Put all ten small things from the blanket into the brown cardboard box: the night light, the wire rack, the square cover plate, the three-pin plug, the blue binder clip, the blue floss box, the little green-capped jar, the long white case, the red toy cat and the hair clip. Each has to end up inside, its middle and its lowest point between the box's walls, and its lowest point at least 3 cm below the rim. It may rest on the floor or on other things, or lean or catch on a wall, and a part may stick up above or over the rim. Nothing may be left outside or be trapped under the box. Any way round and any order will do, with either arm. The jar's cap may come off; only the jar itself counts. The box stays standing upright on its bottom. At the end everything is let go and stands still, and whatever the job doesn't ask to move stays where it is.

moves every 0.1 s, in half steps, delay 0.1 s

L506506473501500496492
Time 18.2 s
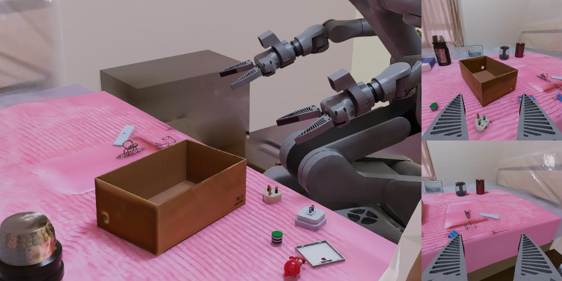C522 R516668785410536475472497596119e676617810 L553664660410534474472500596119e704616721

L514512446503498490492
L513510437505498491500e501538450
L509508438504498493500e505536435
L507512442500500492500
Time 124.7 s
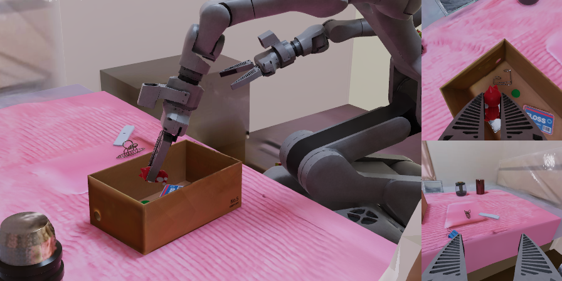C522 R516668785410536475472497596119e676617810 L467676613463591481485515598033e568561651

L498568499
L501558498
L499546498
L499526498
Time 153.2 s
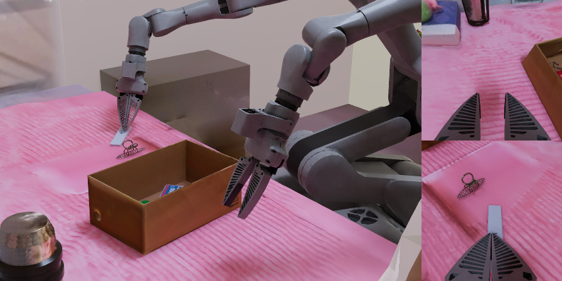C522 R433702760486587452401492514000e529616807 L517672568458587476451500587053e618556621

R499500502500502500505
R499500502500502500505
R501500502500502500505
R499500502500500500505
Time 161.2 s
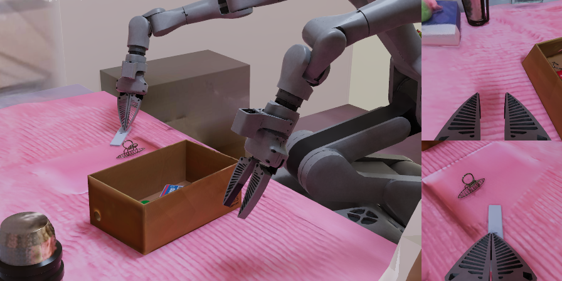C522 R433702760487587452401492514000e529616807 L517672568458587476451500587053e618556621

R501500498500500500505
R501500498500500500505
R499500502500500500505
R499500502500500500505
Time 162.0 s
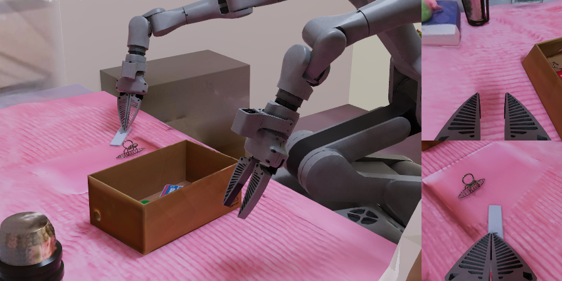C522 R433702760487587452401492514000e529616807 L517672568458587476451500587053e618556621

R499500502500500500505
R501500498500500500505
R501500498500500500505
R500500500500500500505
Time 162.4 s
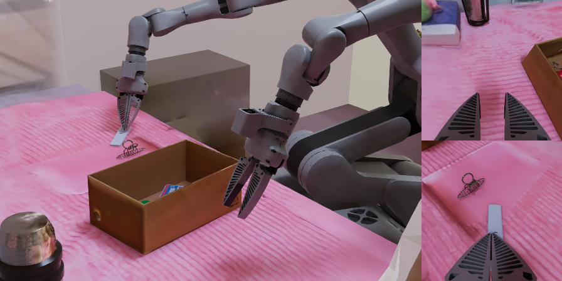C522 R433702760487587452401492514000e529616807 L517672568458587476451500587053e618556621

R499500502500500500505
R500500500500500500505
R501500498500500500505
R501500498500500500505
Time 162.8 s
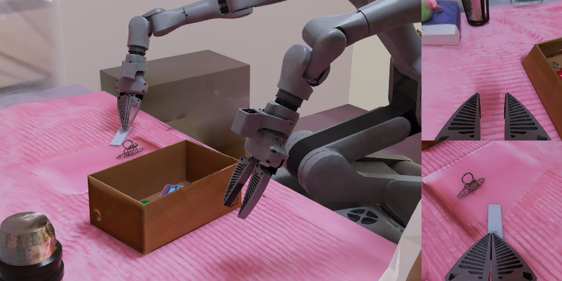C522 R433702760487587452401492514000e529616807 L517672568458587476451500587053e618556621

R499500502500500500505
R499500502500500500505
R501500498500500500505
R501500498500500500505
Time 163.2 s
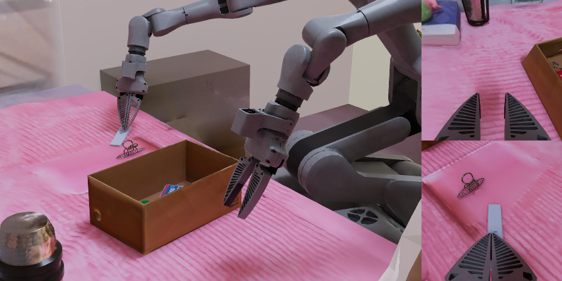C522 R433702760486587452401492514000e529616807 L517672568458587476451500587053e618556621

R500500500500500500505
R499500502500500500505
R500500500500500500505
R501500498500500500505
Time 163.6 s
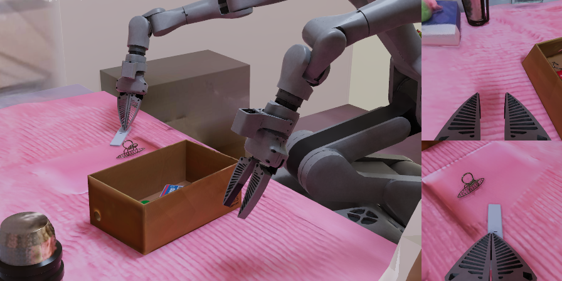C522 R433702760486587452401492514000e529616807 L517672568458587476451500587053e618556621

R501500498500500500505
R499500502500500500505
R499500502500500500505
R500500500500500500505
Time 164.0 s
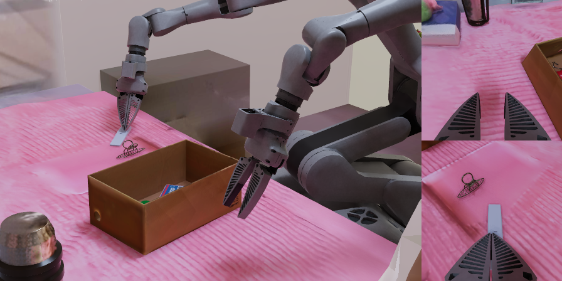C522 R433702760486587452401492514000e529616807 L517672568458587476451500587053e618556621

R501500498500500500505
R501500498500500500505
R499500502500500500505
R499500502500500500505
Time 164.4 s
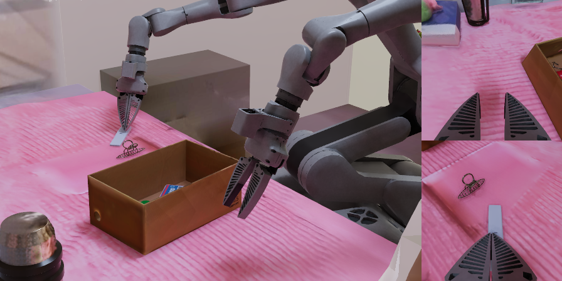C522 R433702760487587452401492514000e529616807 L517672568458587476451500587053e618556621

R500500500500500500505
R501500498500500500505
R501500498500500500505
R499500502500500500505
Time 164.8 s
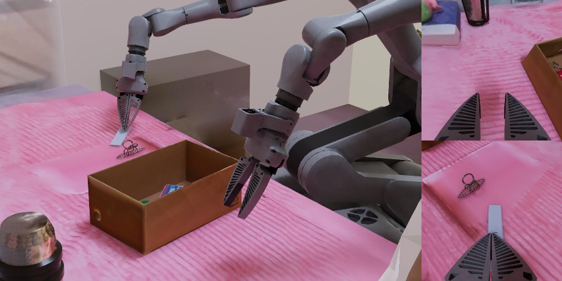C522 R433702760487587452401492514000e529616807 L517672568458587476451500587053e618556621

R499500502500500500505
R500500500500500500505
R501500498500500500505
R501500498500500500505
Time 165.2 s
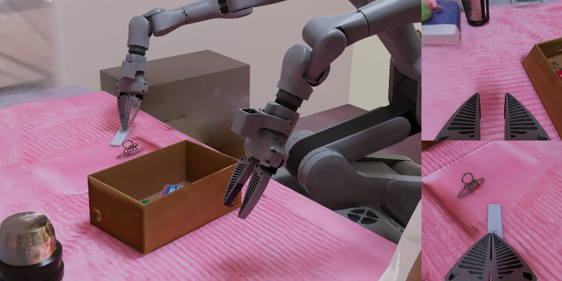C522 R433702760487587452401492514000e529616807 L517672568458587476451500587053e618556621

R499500502500500500505
R499500502500500500505
R500500500500500500505
R501500498500500500505
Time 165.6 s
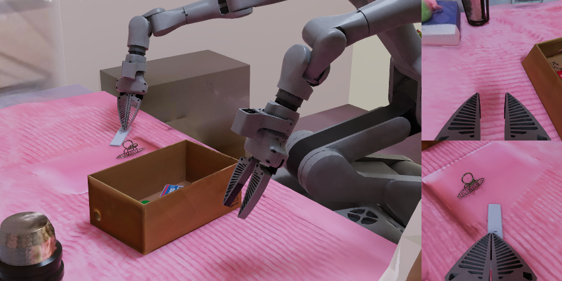C522 R433702760486587452401492514000e529616807 L517672568458587476451500587053e618556621

R501500498500500500505
R499500502500500500505
R499500502500500500505
R500500500500500500505
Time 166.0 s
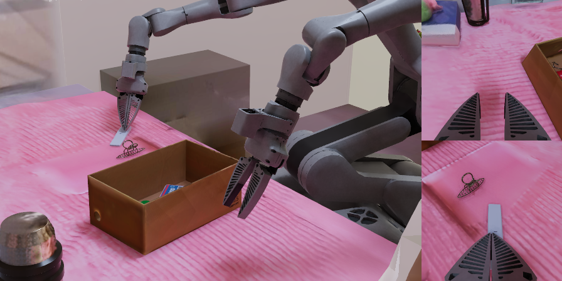C522 R433702760486587452401492514000e529616807 L517672568458587476451500587053e618556621

R501500498500500500505
R501500498500500500505
R499500502500500500505
R499500502500500500505
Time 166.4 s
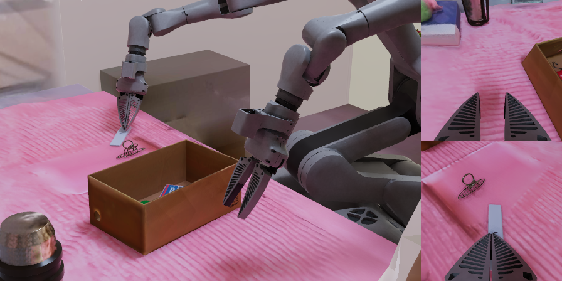C522 R433702760487587452401492514000e529616807 L517672568458587476451500587053e618556621

R500500500500500500505
R501500498500500500505
R501500498500500500505
R499500502500500500505
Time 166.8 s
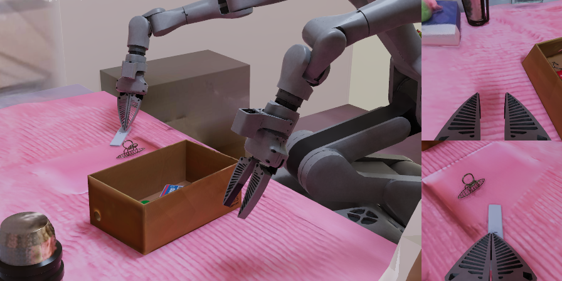C522 R433702760487587452401492514000e529616807 L517672568458587476451500587053e618556621

R499500502500500500505
R500500500500500500505
R501500498500500500505
R501500498500500500505
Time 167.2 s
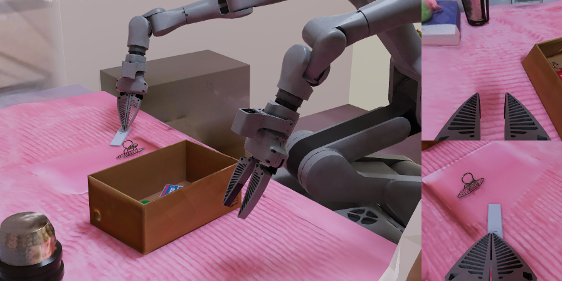C522 R433702760487587452401492514000e529616807 L517672568458587476451500587053e618556621

R499500502500500500505
R499500502500500500505
R500500500500500500505
R501500498500500500505
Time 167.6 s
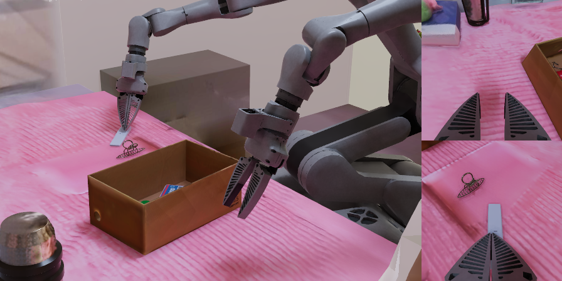C522 R433702760486587452401492514000e529616807 L517672568458587476451500587053e618556621

R501494498500500500540
R499490502500500500540
R498488501500500500540
R498490501500500500529
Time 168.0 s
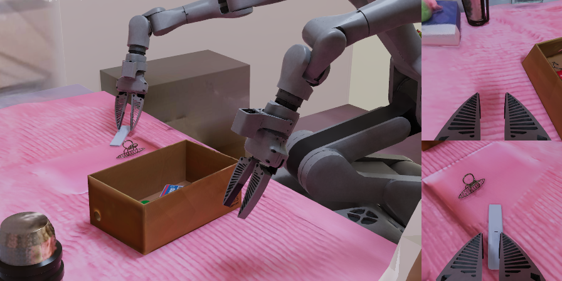C522 R433701760487587452401492513041e529615808 L517672568458587476451500587053e618556621

R495488503500504500518e500494519
R496488505500506500506e501492523
R492484506500506500500
R493486502
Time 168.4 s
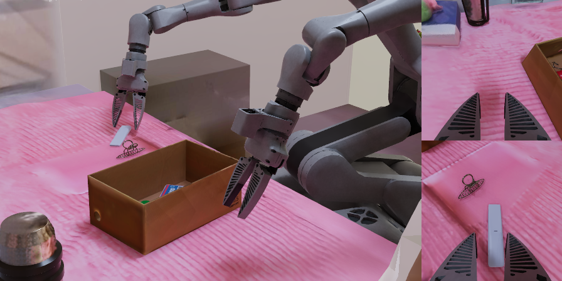C522 R433700761486587453401493515064e529615810 L517672568458587476451500587053e618556621

R492486500498506499500
R489482501498510499500
R485486502498510501500
R485488500496510501500
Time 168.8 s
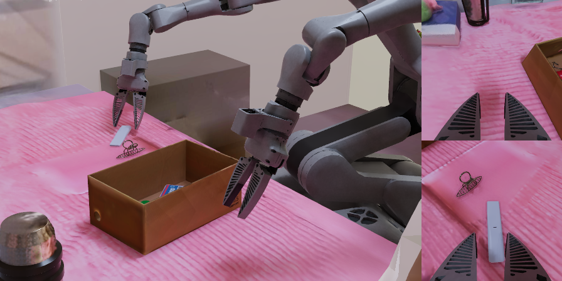C522 R433700763485588455402494519064e529614812 L517672568458587476451500587053e618556621

R488492498496510499500
R490496497498508499500
R492498493496506501500e499496504
R494498492496506501500
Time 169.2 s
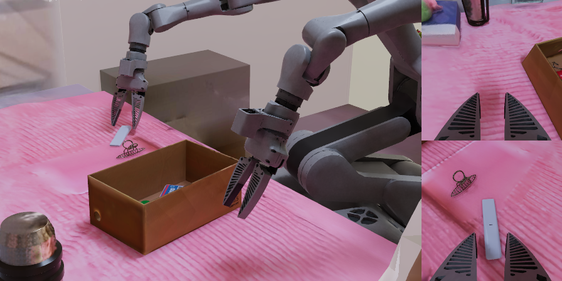C522 R432701763483588456403494525064e529614812 L517672568458587476451500587053e618556621

R493504502
R496506499
R499508496
R501506496
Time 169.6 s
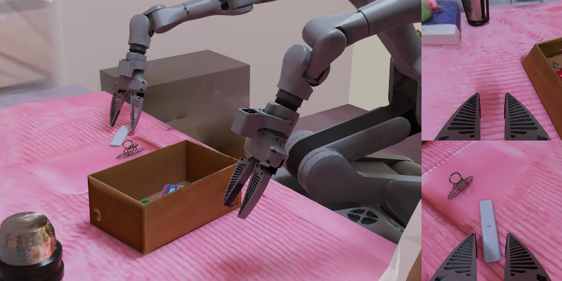C522 R430701763482588455404494527064e529614812 L517672568458587476451500587053e618556621

R503510497
R503514497
R501514496
R501510496
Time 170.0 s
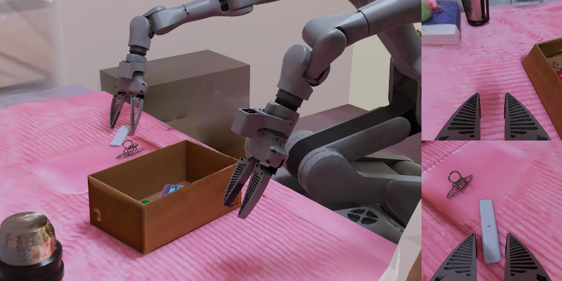C522 R430703763482587455404494527064e529615811 L517672568458587476451500587053e618556621

R503508497
R505508497
R503508497
R502506499
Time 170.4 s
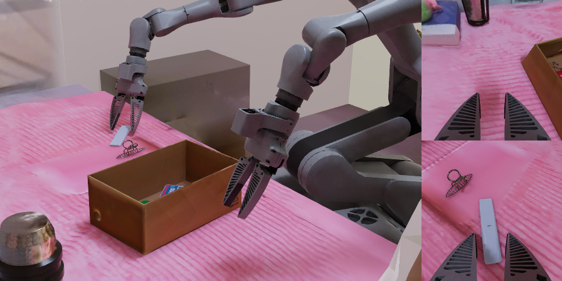C522 R430704763482587455404494527064e529615810 L517672568458587476451500587053e618556621

R502506499
R502506499
R502506499
R503506497
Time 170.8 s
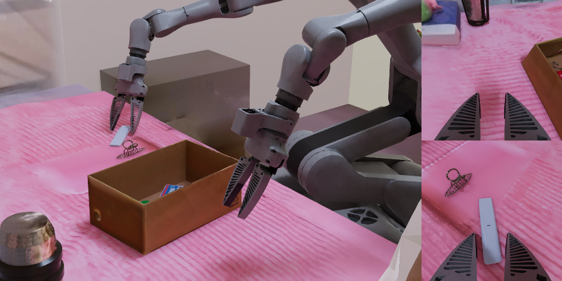C522 R430705763482587455404494527064e530616810 L517672568458587476451500587053e618556621

R503506497
R503506497
R500500500
hold
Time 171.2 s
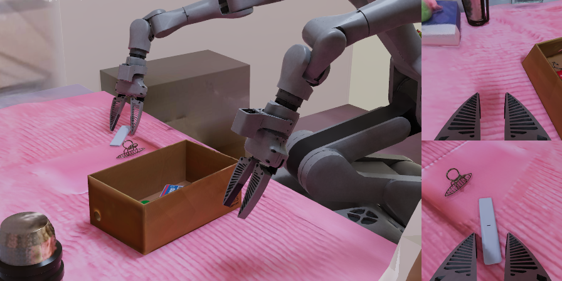C522 R430705763482587455404494527064e529616809 L517672568458587476451500587053e618556621

R500498500
hold
R502498501
R500494500
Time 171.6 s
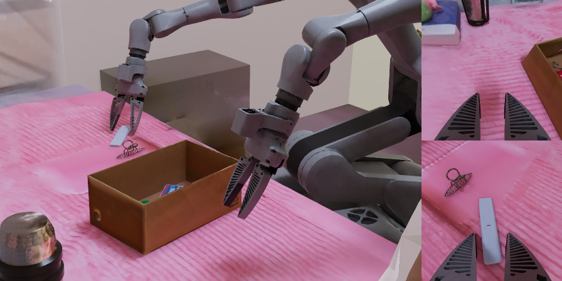C522 R430705763482587455404494527064e529616809 L517672568458587476451500587053e618556621

R499496502
hold
hold
hold
R499498502500502500460
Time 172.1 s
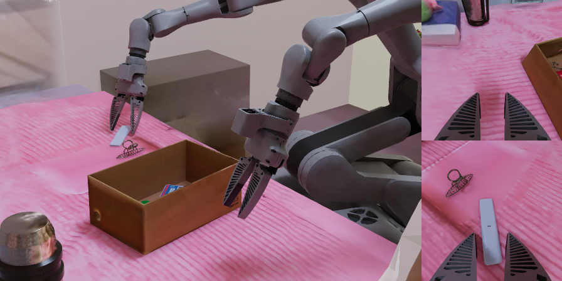C522 R430704763482587455404494527064e529616809 L517672568458587476451500587053e618556621

R500498500500500500460
R500500500500500500460
R501500498500500500467
R501500498500500500467
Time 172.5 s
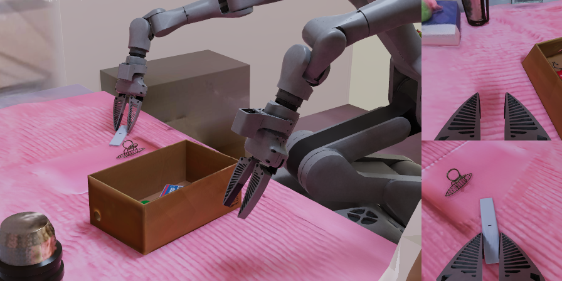C522 R430704763482587455404494527034e529615809 L517672568458587476451500587053e618556621

R499500502500500500467
R500478500
R501458496
R504422489
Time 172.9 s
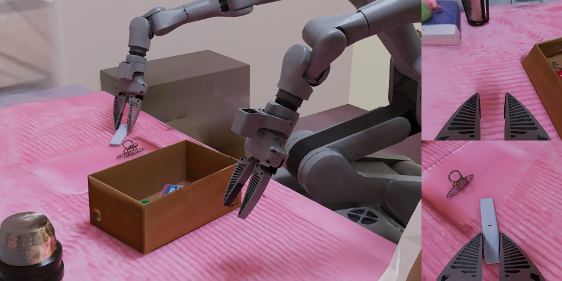C522 R431702763482588455404494527034e529614811 L517672568458587476451500587053e618556621

R506398479
R500430485
R495470494
R499490498
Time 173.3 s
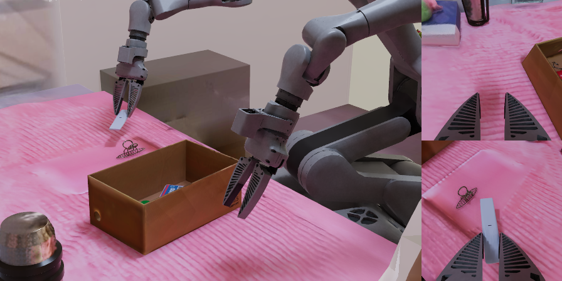C522 R432689761482588456404494526034e529609817 L517672568458587476451500587053e618556621

R499492498
R497492497
R497492497
R499494496
